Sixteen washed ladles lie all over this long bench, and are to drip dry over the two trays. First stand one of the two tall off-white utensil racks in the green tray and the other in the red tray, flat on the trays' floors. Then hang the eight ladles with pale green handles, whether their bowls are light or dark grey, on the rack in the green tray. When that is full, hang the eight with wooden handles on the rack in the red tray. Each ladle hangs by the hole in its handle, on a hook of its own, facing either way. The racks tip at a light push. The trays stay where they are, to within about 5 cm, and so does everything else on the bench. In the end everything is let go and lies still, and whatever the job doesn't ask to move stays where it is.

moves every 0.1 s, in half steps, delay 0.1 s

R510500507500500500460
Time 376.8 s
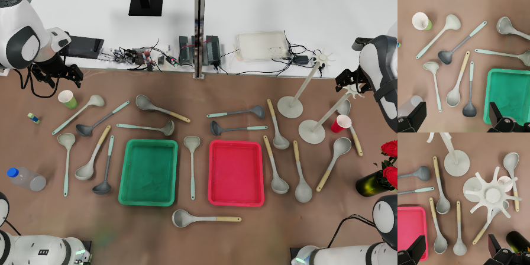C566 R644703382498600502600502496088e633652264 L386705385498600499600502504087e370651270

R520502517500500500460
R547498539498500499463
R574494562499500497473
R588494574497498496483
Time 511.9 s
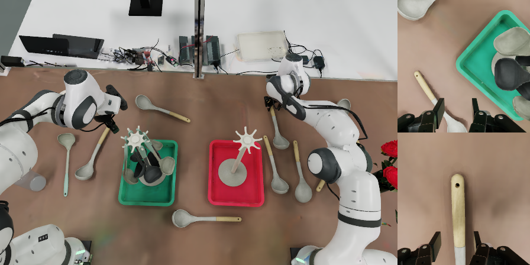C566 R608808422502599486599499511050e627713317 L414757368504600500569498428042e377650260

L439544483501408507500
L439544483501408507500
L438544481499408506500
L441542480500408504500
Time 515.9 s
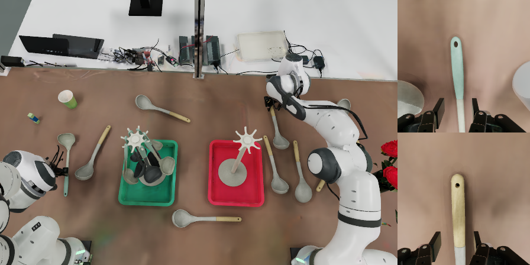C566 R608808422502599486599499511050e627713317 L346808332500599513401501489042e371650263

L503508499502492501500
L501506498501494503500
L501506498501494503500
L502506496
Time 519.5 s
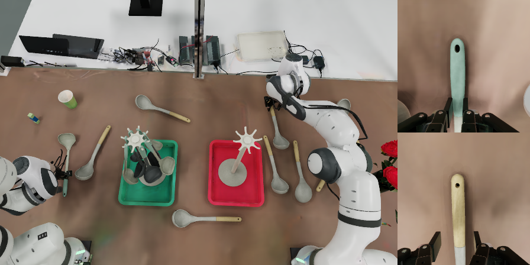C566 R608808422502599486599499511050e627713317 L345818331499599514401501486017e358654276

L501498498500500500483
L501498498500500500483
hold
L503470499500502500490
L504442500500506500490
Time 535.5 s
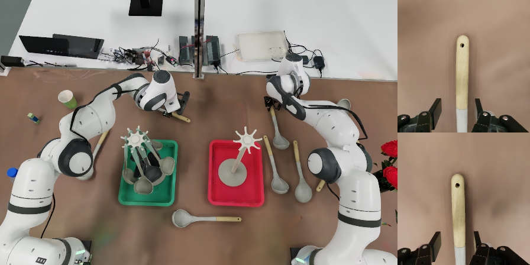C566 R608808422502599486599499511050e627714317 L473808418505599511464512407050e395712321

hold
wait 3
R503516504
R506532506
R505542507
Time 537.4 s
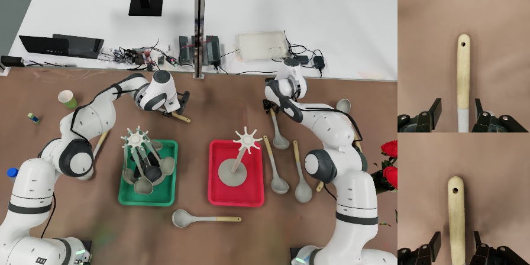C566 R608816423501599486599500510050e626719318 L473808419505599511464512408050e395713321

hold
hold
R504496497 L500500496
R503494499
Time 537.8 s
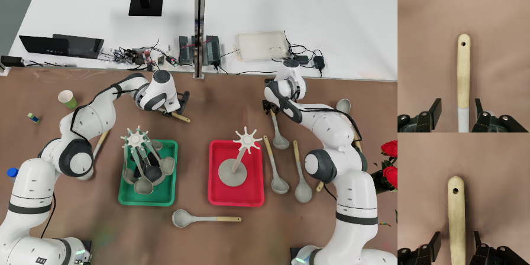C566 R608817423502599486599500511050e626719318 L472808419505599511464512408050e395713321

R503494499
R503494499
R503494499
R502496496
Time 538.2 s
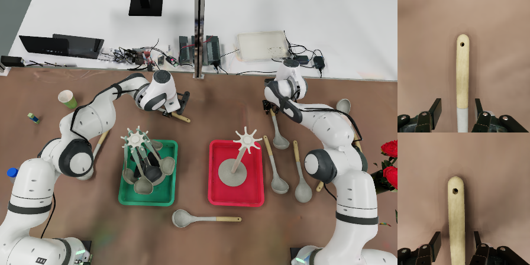C566 R608817423502599486599500511050e626719318 L472808418505599511464512408050e395712321

R502498496
R502500496
R502500496498502499460
R501500498499502502460
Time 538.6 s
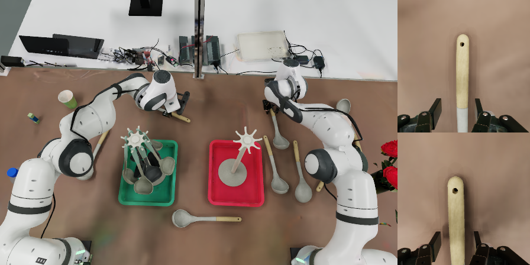C566 R609817423502599486599499511049e626719318 L472808418504599511464512408050e395712321

R501500498499502502460
R499500497499500502463
R499500497499500502473
R499500497499500502479
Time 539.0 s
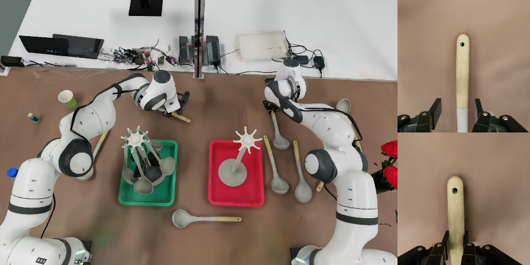C566 R609817423502599486599499511021e626719318 L472808418504599511464512407050e395712321

R499500497499500502479
R499474497499500502479
R498448495500498500490
R493416483502490501490
R486390470504480502490
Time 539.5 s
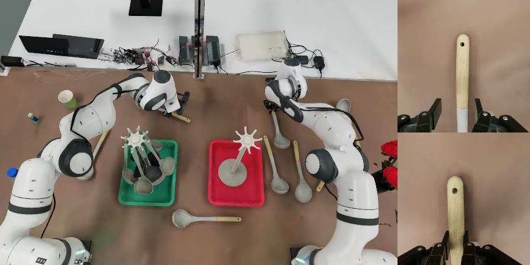C566 R609814423502599486599499511021e627716317 L472808418504599511464512407050e395712321

R480380444505464503490
R478382427510452503490
R474394405515442506490
R474406387519434508490
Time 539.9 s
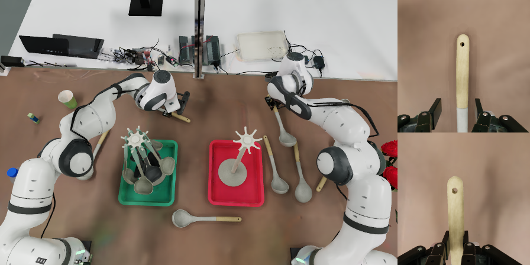C566 R606797419502600491597500525021e629698312 L472808418504599511464512407050e395712321

R474404362518430509490
R473410332514430507490
R469420314512430511490
R465422310512432515490
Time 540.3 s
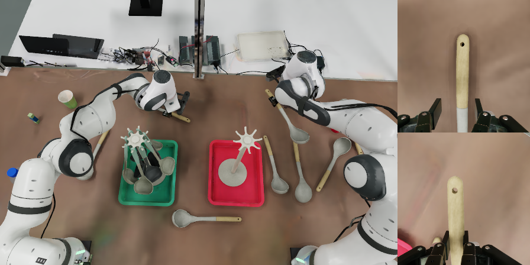C566 R601775410497600505584499554021e634674296 L472808418504599511464512407050e395712321

R467420327515436519490
R474404357521440520490
R477390390526444523490
R475384410528448524490
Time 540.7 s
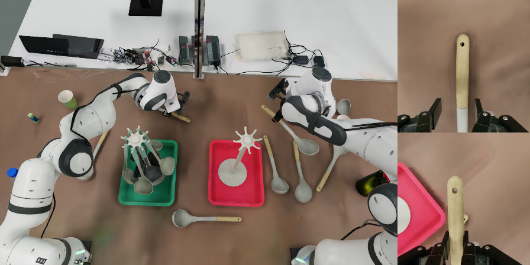C566 R595765384484599505563506577021e633657273 L472808418504599511464512407050e395712321

R471382419528450528490
R465382420529450531490
R457378414527446539490
R455374410528444546490
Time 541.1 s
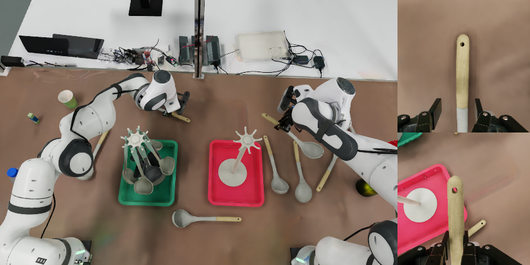C566 R591751369467594508542507590021e625650251 L472808418504599511464512407050e395712321

R449372408527442555490
R443374407527442560490
R438386413522446561490
R437396419520448560490
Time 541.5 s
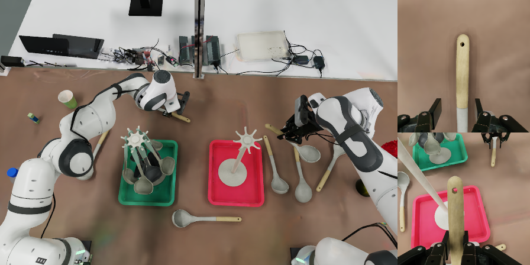C566 R587738352443582503516508598021e620649236 L472808418504599511464512407050e395712321

R438420442517458550490
R443438463514466541490
R448456486512476529490
R454464501511482522490
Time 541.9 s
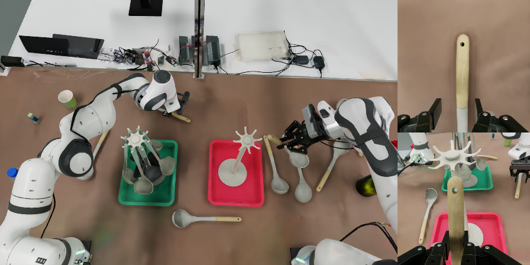C566 R581731340427568493496507600021e620649231 L472808418504599511464512407050e395712321

R462466512512488515490
R467466519511492513490
R474466523510492512490
R478464525511494510490
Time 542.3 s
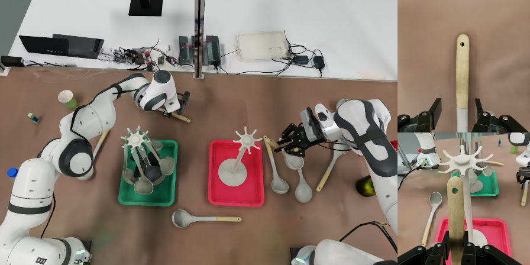C566 R578731337425565490493506600021e620649231 L472808418504599511464512407050e395712321

R480464525511494510490
R479464527511494510490
R479464527511494510490
R482468525509494509490
R487474520506496506490
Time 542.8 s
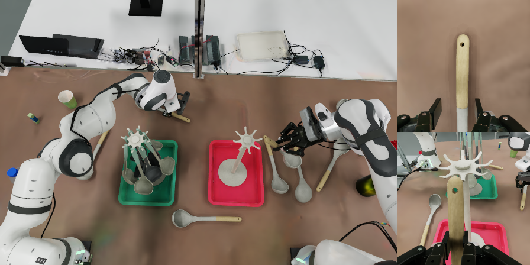C566 R577729338423563491491503600021e621649231 L472808418505599511464512407050e395712321

R493486514
R496494507
hold
hold
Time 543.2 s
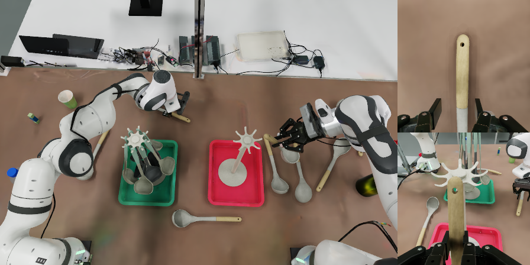C566 R575726341422562492490501599021e621649232 L472808418505599511464512407050e395712321

hold
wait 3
R494504499 L502512501
R486508497 L504524500
R483510498 L504536500
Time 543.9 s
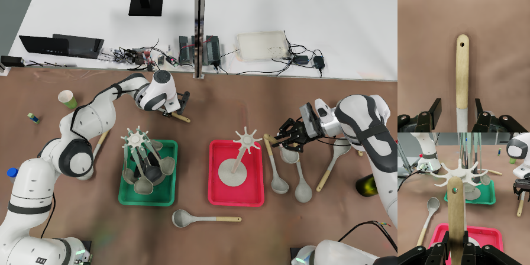C566 R575726341422562491489501599021e622649233 L472808418504599511464512407050e395712321

R485514499 L505546503
R490514502 L509544505
R494516503 L511540508
R496516503 L512530511
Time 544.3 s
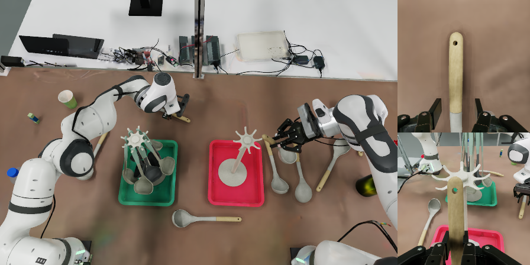C566 R573726340421561490488501599021e622649233 L472812417503600509464510407050e395714321

R498514504 L512520511506500497500
R498514504 L511514513506500497500
R498514504 L511512513506500497500
R498514504 L510510512
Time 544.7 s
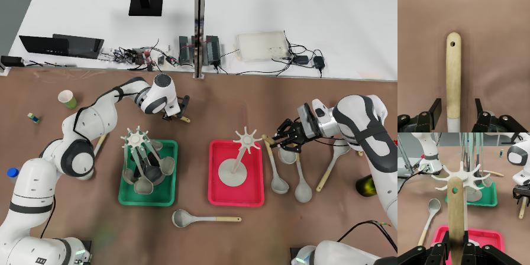C566 R573727340421561490488501599021e622649233 L472814416504600509464510407050e395715321

R499512502 L510510512
R500506500 L507510513
L506510510
L504508509
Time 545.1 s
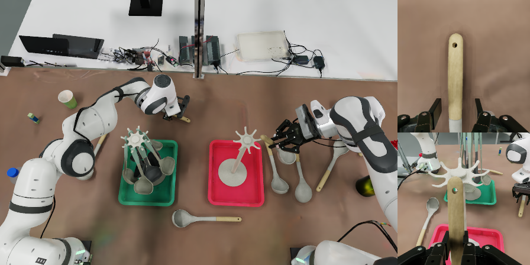C566 R572728340422562491489501599021e622649233 L473814417505599510464511407050e395715321

L503506506
L502502505
L500500504
L500498504
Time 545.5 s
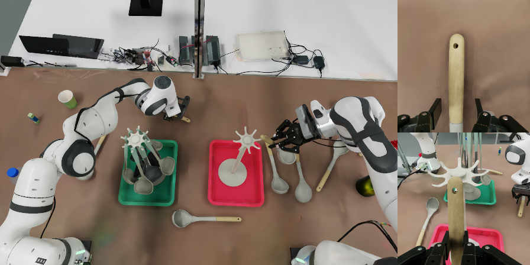C566 R572728341422562491490501599021e622649233 L473816417505599511464512408050e395715321

L500498504
hold
hold
hold
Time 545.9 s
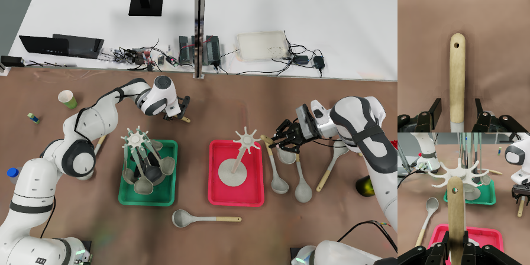C566 R573728341422562491490501599021e621649233 L473815418505599512464513408050e395716321

hold
hold
hold
hold
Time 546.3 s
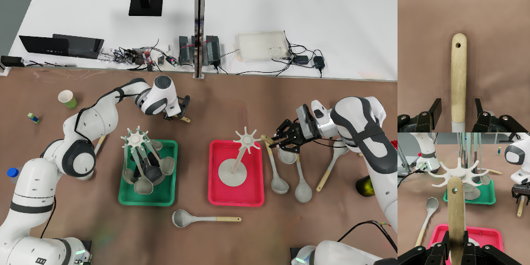C566 R573728341422562492490501599021e621649232 L473815418505599512464513408050e395716321

hold
hold
R482514500 L498502499497500501460
R467530498 L499508497497500501460
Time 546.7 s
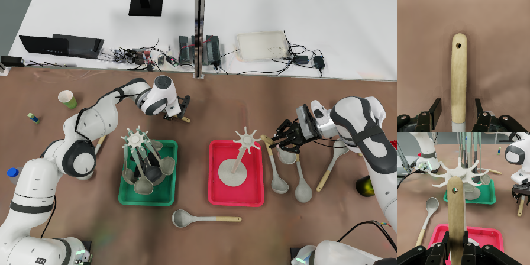C566 R573728340422562491490501599021e621649232 L473815418505599512464513408049e396716321

R469528499 L497508496497500501460
R479522500 L497506496497502501463
R491512504 L497502496499502502472
R494508506 L497500496499502502479
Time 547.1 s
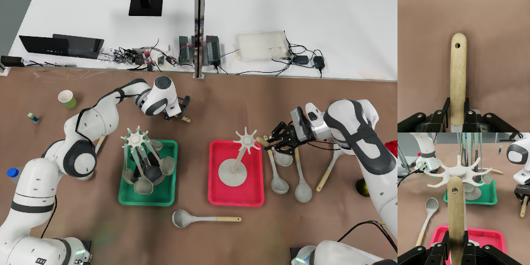C566 R569731340422562491490502600021e620649232 L473816418505599512465513407020e396717321

R495506504 L497500496499502502479
R495506504 L497500496499502502479
R495504504
R496502503
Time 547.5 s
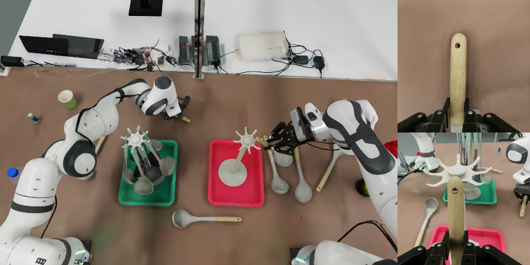C566 R569732340422562492491502600021e621649233 L473816418505599512465513407020e396717321

hold
hold
hold
hold
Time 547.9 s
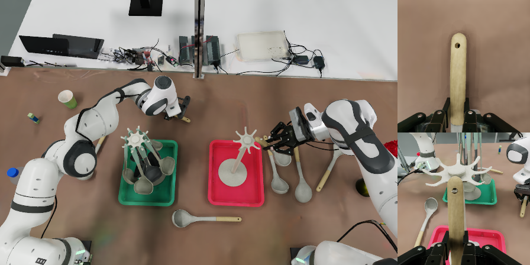C566 R568732340422562491490502600021e621649233 L473816418505599512464513408020e396717321

hold
hold
hold
R502498501500500500516 L499470497
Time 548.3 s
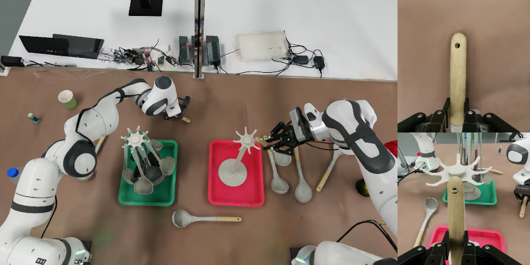C566 R568732340422562491490501599021e621649233 L473816418505599512464513408020e396717321

R502498501500500500516 L500440496
R502498501500500500516 L510396485500502500490
R502498501500500500509 L520356475499506497490
R510496503499500497500 L535358451498510495490
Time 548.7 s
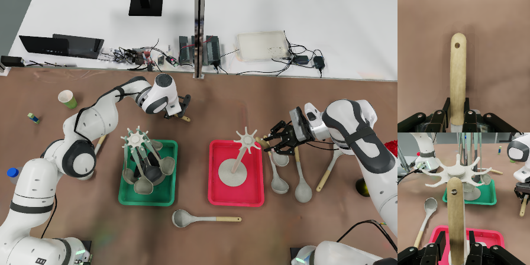C566 R569732340422562492490501600037e621649233 L474810418504599512463512408020e396714321

R518492505500502496500 L543374428497514494490
R539494516499510481500 L548386410493514492490
R558498524499518468500 L548388401489514490490
R571516537499530447500 L549376399485514485490
